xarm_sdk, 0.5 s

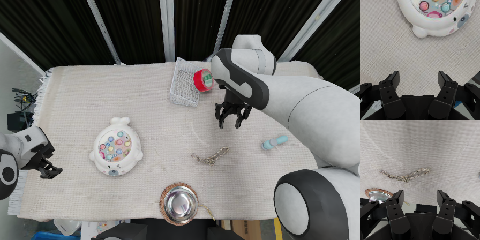R 521 -162 131, -63 0 -78, 13 -99 -9, 56. L 309 464 168, 0 -3 -100, -68 -73 2, 64. Camera 249 5 859, 35 4 -93, 9 -100 -1
right.set_servo_cartesian([521.1, -161.5, 131.3, -173.1, 38.2, 11.5])
right.set_gripper_position(559)
left.set_servo_cartesian([308.9, 464.1, 167.8, 178.9, -1.3, -43.2])
left.set_gripper_position(641)

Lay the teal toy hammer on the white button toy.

right.set_servo_cartesian([526.8, -298.7, 126.5, -163.4, 43.7, 35.0])
left.set_servo_cartesian([311.8, 487.4, 190.3, 179.0, -1.1, -43.5])
left.set_gripper_position(843)
